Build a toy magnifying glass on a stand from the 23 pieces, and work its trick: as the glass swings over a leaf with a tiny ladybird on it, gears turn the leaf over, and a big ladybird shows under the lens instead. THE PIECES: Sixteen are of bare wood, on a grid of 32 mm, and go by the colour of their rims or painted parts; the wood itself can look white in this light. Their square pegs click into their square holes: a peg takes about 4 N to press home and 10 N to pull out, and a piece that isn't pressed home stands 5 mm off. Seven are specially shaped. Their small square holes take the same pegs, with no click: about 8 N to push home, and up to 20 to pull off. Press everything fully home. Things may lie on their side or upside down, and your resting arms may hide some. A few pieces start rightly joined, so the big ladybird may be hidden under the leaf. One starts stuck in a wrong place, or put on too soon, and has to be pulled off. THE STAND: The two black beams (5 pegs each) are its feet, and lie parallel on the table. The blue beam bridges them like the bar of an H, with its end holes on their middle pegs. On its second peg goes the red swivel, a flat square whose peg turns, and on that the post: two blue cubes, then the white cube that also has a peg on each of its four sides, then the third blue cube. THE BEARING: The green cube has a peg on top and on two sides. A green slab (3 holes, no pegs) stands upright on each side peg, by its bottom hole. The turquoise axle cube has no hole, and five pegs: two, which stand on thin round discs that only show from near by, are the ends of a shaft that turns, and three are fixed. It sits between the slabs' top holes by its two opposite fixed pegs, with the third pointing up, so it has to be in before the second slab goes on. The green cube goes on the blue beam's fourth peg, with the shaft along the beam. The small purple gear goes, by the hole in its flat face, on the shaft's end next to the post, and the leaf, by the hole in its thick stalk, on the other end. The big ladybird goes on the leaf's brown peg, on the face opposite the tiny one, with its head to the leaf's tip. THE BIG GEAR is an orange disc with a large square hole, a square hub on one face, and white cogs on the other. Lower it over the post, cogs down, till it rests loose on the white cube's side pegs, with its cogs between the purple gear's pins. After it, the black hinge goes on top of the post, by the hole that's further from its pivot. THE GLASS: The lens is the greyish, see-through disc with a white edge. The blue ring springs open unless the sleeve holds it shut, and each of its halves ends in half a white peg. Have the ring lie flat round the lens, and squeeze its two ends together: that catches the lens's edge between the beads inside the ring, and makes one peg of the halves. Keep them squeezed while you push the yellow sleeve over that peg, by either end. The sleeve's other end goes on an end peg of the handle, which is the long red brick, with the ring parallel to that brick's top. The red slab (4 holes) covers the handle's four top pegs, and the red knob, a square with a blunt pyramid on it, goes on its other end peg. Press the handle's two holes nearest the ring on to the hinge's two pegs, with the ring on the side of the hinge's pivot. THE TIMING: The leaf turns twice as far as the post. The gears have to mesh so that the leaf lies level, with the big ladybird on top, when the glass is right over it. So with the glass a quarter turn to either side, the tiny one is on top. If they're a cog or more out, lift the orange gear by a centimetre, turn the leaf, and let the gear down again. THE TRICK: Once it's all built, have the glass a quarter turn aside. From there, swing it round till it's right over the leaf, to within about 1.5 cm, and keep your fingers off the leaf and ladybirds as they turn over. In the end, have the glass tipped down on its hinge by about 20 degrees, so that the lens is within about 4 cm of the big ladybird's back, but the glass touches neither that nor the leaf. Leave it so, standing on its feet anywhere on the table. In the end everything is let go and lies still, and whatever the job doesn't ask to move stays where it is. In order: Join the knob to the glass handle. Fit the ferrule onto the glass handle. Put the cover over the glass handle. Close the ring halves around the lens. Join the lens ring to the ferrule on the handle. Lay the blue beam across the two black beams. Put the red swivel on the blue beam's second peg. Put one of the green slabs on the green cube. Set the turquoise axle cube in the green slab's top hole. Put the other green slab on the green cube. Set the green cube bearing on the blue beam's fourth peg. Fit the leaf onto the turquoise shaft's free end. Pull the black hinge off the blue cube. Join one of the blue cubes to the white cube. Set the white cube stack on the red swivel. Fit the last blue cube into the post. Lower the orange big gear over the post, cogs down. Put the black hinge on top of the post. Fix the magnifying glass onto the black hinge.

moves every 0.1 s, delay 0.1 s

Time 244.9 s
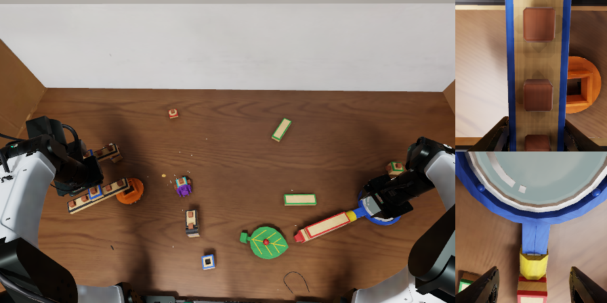C561 R596675298478597493536502407048 L409658313492598520590499544032

L558474516505506503490
L558473516506506503490
L559477516506506502490
L559481514506505502490
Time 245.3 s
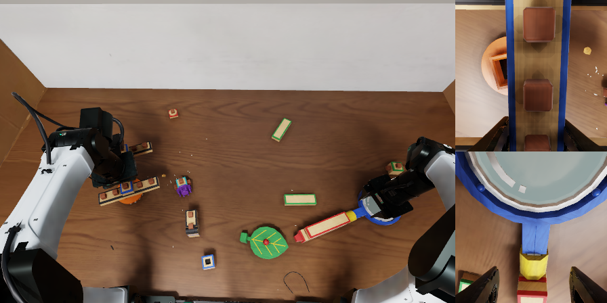C561 R596675298478597493536502407048 L431658316495598518595499531032

L560484512505505502490
L561486510505505501490
L561490509505505501490
L561493508505506501490
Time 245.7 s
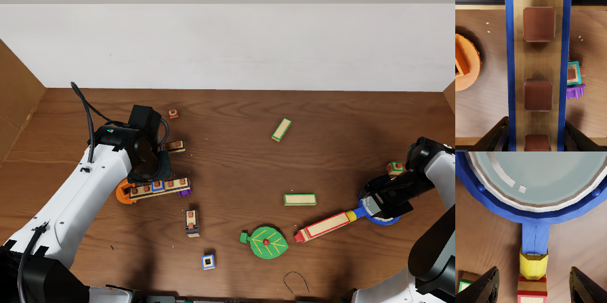C561 R596675298478597493536502407048 L453657317497598520598500519032

L562495507506506501490
L563495507507506500490
L563497504506506499490
L563499502506506499490
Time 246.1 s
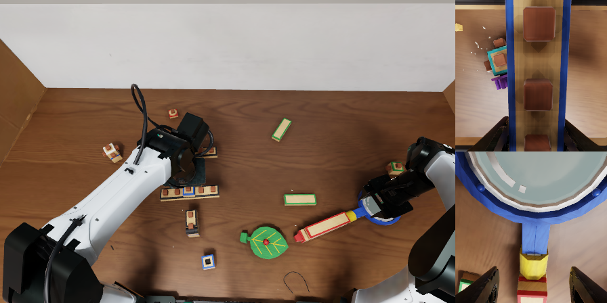C561 R596675298478597493536502407048 L471660315498598520600500507032

L563502500506506499490
L563504498506507499490
L556506498506506499490
L550508498506505498490
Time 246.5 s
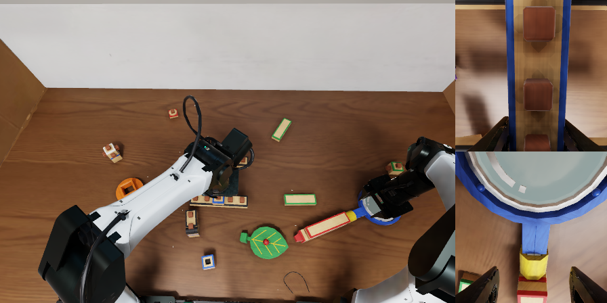C561 R596675298478597493536502407048 L494667310501598521600500494032

L531515500505502499490
L517522500504500500490
L504527500503498502490
L497533497501498504490
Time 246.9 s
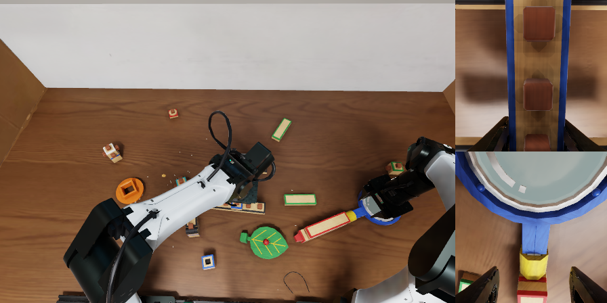C561 R596675298478597493536502407048 L505673309506597524599497488032

L498525500501498503490
L500514503502498501490
L501503504503499500490
L500499503503499501490
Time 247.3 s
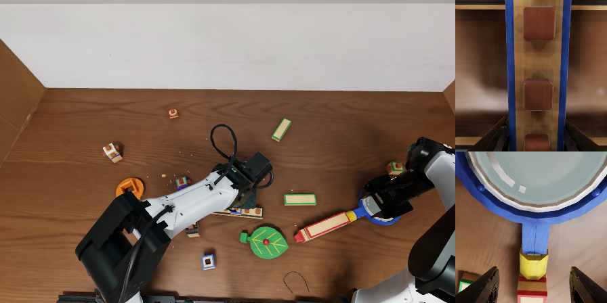C561 R596675298478597493536502407048 L505683309504597524599498489032

L499498502
L499497503
L500497503
L500497502
L500497502
L500497502
L500497502
L500497502
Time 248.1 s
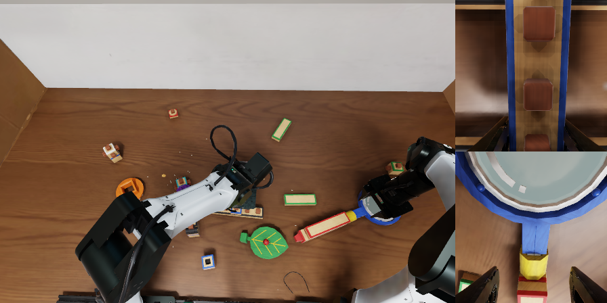C561 R596675298478597493536502407048 L505683309504597525599498489032

L500498502
L501498502
L501498501
L501498501
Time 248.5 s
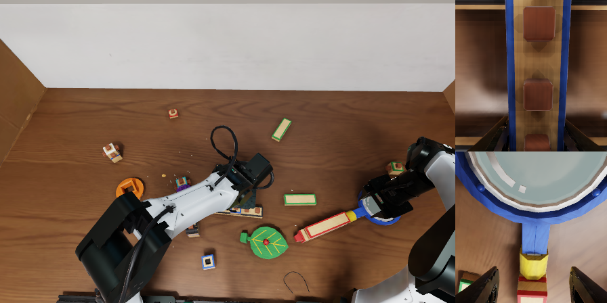C561 R596675298478597493536502407048 L505683309503597526599500490032

L501498501
L501498501
L501501501
L501504500
L501507500
L500510499499499500490
L499512498
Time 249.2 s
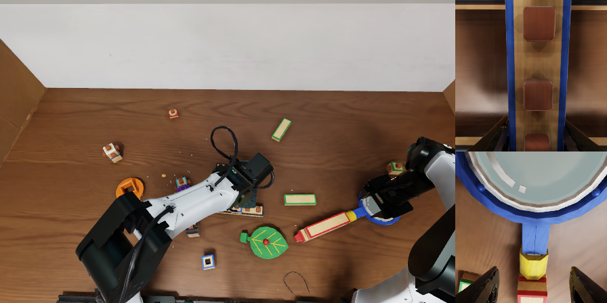C561 R596675298478597493536502407048 L505683310504596527599499490032

L499510498
L499507498
L499504498
L499504498
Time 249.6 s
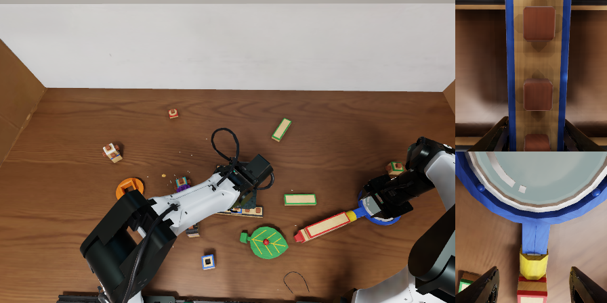C561 R596675298478597493536502407048 L505685310503596526600499491032

L499504498
L499503498
L499503498
L499503498
L499503498
L499503498
L500503499
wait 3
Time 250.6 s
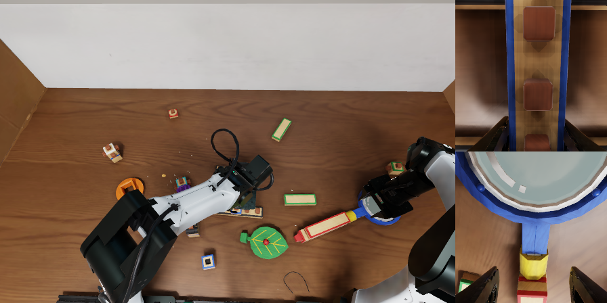C561 R596675298478597493536502407048 L505686310503596526600500491032

L500501499500500500526
L500501499500500500526
L500501499500500500521
L499501498
L499501498
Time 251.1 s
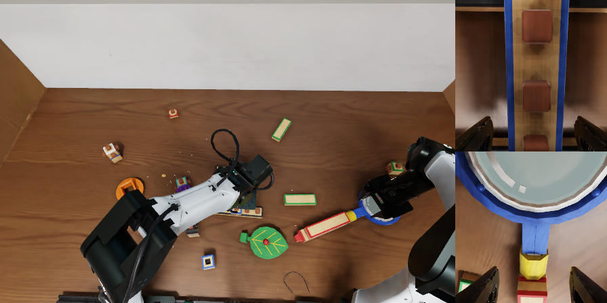C561 R596675298478597493536502407048 L505686310503596527600499491056

L499501498
L499501498
L499501498
L499501498
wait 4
L502485501501500499500
L505471501503500497500
L505457499503500497500
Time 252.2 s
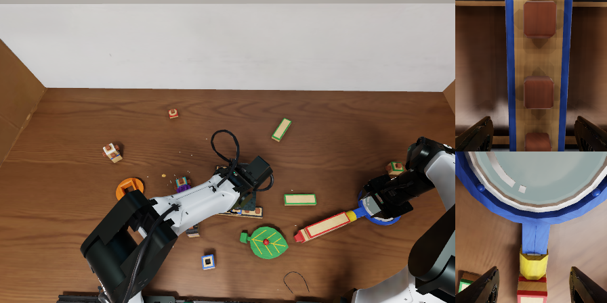C561 R596675298478597493536502407048 L504686309502597525600500491056

L507443499505500495500
L503436513508498494500
L496437524510497494500
L484442537511495496506
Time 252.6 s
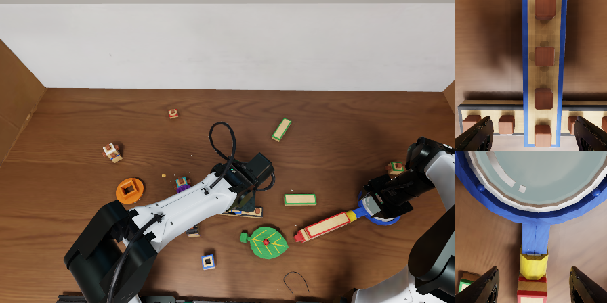C561 R596675298478597493536502407048 L503675306501597525600501491056

L473446547512494497506
L467449553514495498505
L465450553515496499500
L464457554514497501500
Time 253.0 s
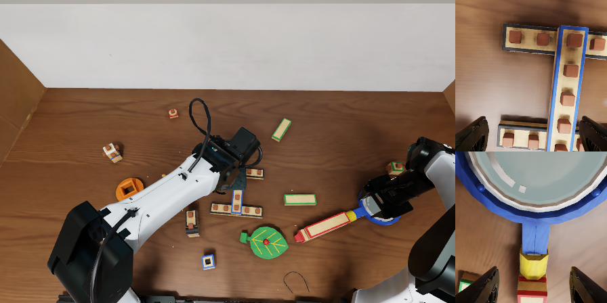C561 R596675298478597493536502407048 L496666317501595532600499499063

L464463556514497501500
L463469558514497502500
L462476559514496502500
L461485559513496503500
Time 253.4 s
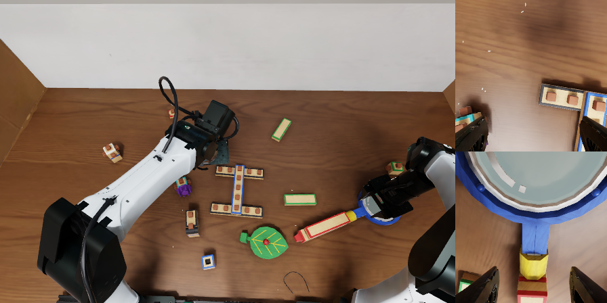C561 R596675298478597493536502407048 L483656336498589545600499507063

L459492557511496504500
L459498556511496504500
L460501556511497504500
L460506554511497504500
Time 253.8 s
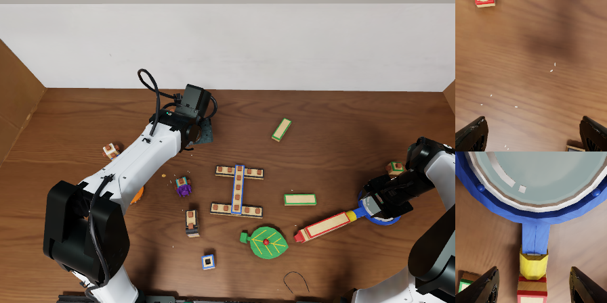C561 R596675298478597493536502407048 L471657354493583556599498515063

L461510553510496504500
L462514551510496503500
L462517550510496503500
L464520547509496503500
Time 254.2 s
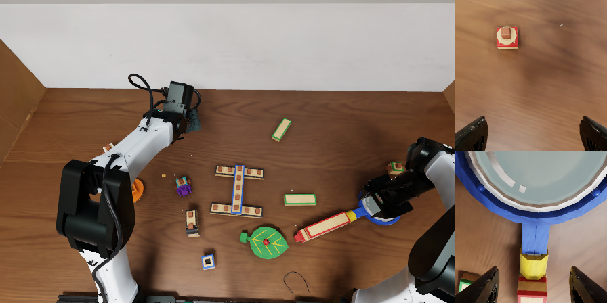C561 R596675298478597493536502407048 L460665370488576564598497521063

L465522544508497503500
L473520539506498503500
L478517534505499503500
L487513526503500502500
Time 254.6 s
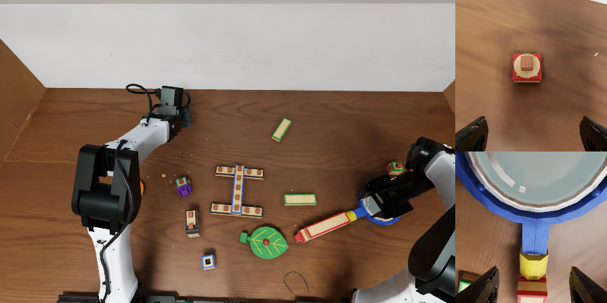C561 R596675298478597493536502407048 L451675381484572568597497526063

L493511519501502502500
L495503515
L495495513503501501500
L495489513504501501500
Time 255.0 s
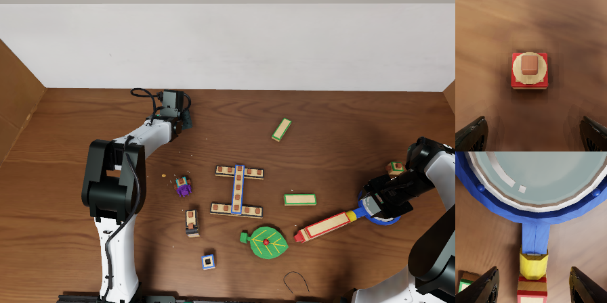C561 R596675298478597493536502407048 L449683385483573567597499526063

L495488512504501501500
L494489512503501501500
L495489511503501501500
L495489511503501501500
L494490511503501501500
L495489511503501501500
L494490511503501501500
L494490511503501501500
L495490511503501501500
L494490511503501501500
L494490511503501501500
L491483516505501501500
L488477522506501501500
L488478521506501501500
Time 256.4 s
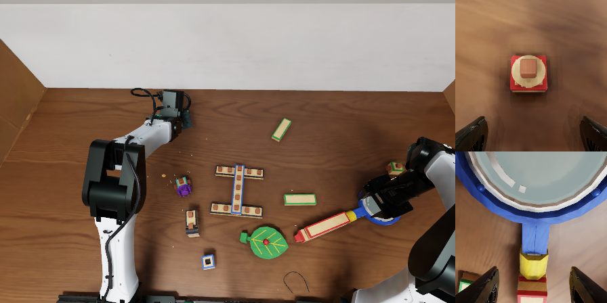C561 R596675298478597493536502407048 L449682386483572568597499526063

L490483516504501501500
L495494508
L498497506
L499499504500502501500
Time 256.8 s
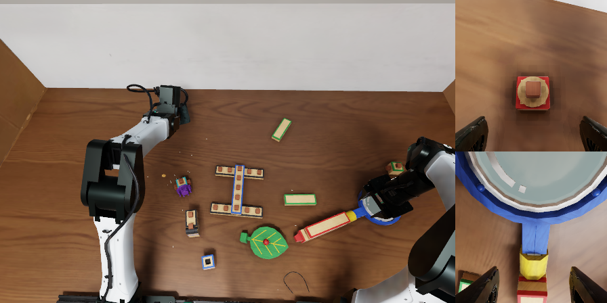C561 R596675298478597493536502407048 L448679388483570570597498526063

L500502501
L501504499499501500500
L501505498
L499505498
L498504499
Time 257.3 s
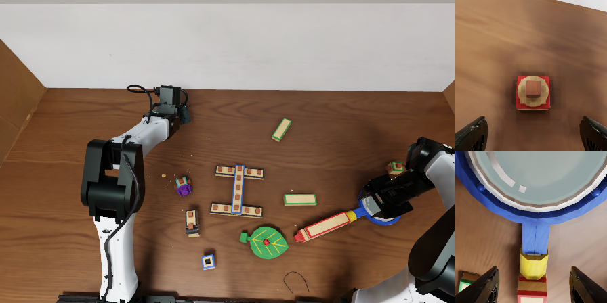C561 R596675298478597493536502407048 L448679388482570570597498526063

L498502501
L498501501
L498501501
L498501501
L498501501
L498501501
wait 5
L497503509500500500494
L493504516501499500494
L494501517
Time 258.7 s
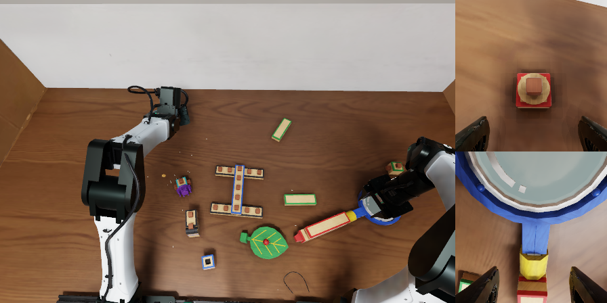C561 R596675298478597493536502407048 L448681388482570569597499526060

L492498517
L492495517503500500500
L493496516
L495499512
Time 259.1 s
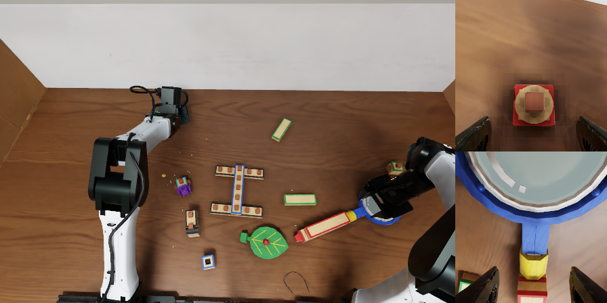C561 R596675298478597493536502407048 L446684392482570569596499527059

L497499510
L499498509501501499500
L499497510
L499497510
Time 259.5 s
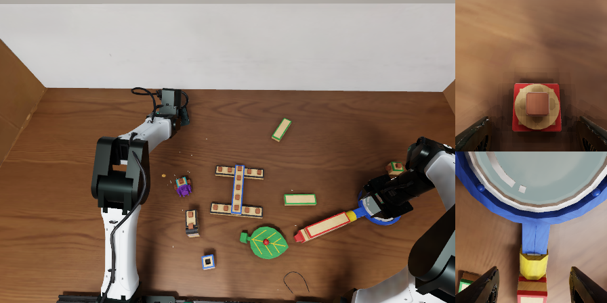C561 R596675298478597493536502407048 L446688393482571568596499526059

L498498508
L498498508
L498497507
L498497506
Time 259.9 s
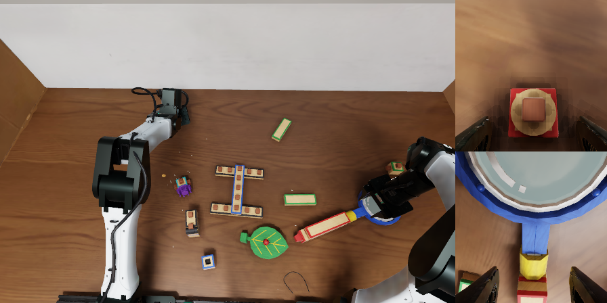C561 R596675298478597493536502407048 L446688393482570569597499526058

L498498506
L498498506
L498497506
L498497506
L498497506
L498498506
L498497505
L498497504
L498498503
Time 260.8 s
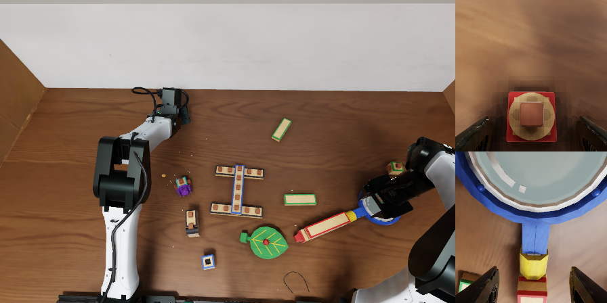C561 R596675298478597493536502407048 L447688394483570569597499526058

L498497504
L498497503
L497497503
L497497503
L498498503
L498497503
L498498503
L497497503
L496496505
L495494507
L495494506
L496494504
L498496502
L501498500
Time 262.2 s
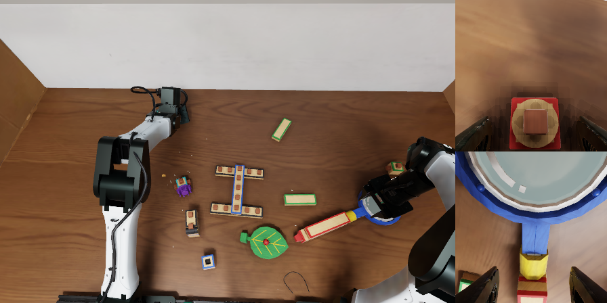C561 R596675298478597493536502407048 L446688395483570569597498526058

L501498500
L500498500
L501498500
L501498500
L500498500
L500498500
L500498500
L500498500
L500498500
L501498500
hold
L501498500
L500498500
L500498500500500500460
L501498500500500500460
L501498500500500500463
L500498500500500500469
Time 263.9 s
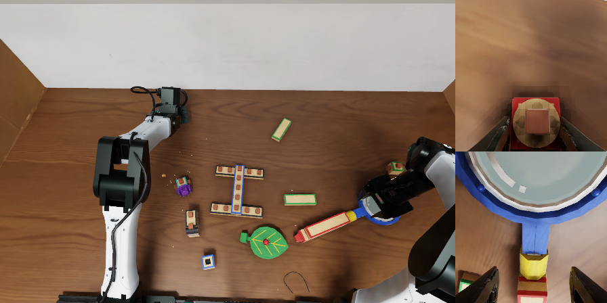C561 R596675298478597493536502407048 L446688395483570569597498526031

L500498500500500500469
L500498500500500500469
L500498500
L500498500
L500498500
L500498500
hold
L500498500
L500498500
L500498500
L500498500
hold
L500498501
L500498501
L500498501
L501491500
L501483500
L507476491499501500490
L513469484499502500490
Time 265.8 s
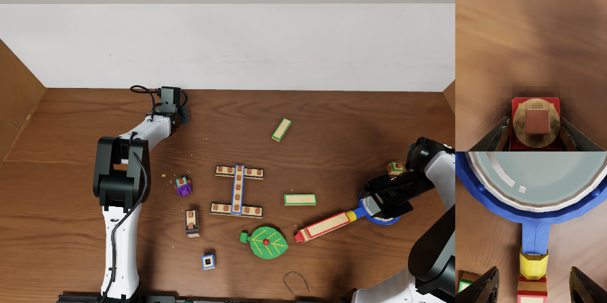C561 R596675298478597493536502407048 L446688394482572568597499526031

L523461472501504500490
L533456463503506500490
L541456456504507500490
L542459454505507499490
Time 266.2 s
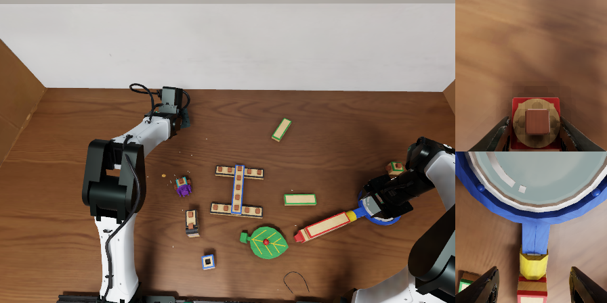C561 R596675298478597493536502407048 L451680383485574565598501522031

L538465453504505499490
L535470451503504499490
L534474451504503500490
L534476449504503500490
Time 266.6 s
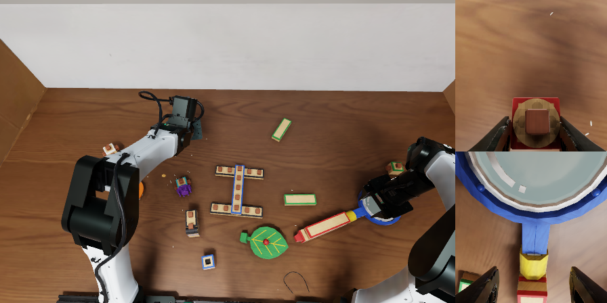C561 R596675298478597493536502407048 L465671366492574567599500511031

L533480449503502500490
L532482448503502500490
L530487447503502500490
L529491446502501500490
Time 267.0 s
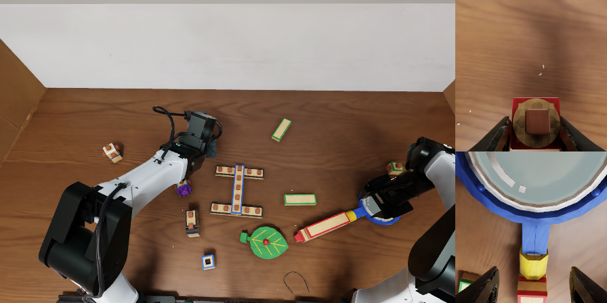C561 R596675298478597493536502407048 L478666349498573568600500502031

L529495446502501500490
L529497447503501499490
L528500447503500499490
L527503448503500500490
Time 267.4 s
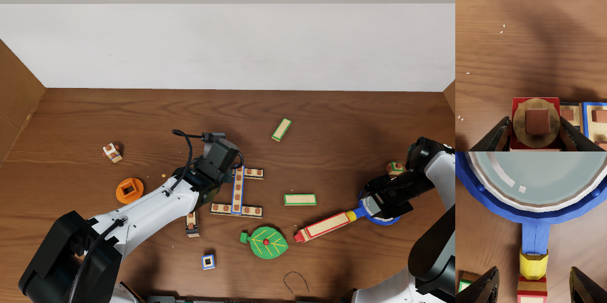C561 R596675298478597494536502407048 L491666330504574568600500493031

L525506451503499500490
L523508452503499499490
L516514463503498500490
L509519472503497500490
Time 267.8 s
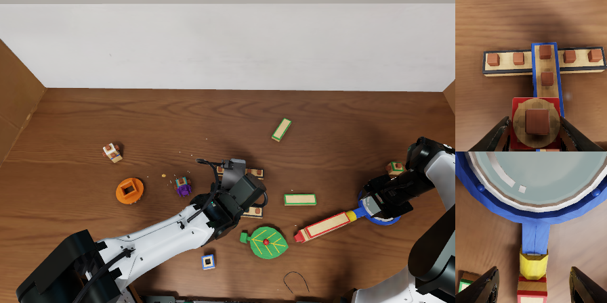C561 R596675298478597494536502407048 L503669312509574567599501486031

L502513489504495499490
L499509500504494498490
L496506503504494499490
L495506501502495500490
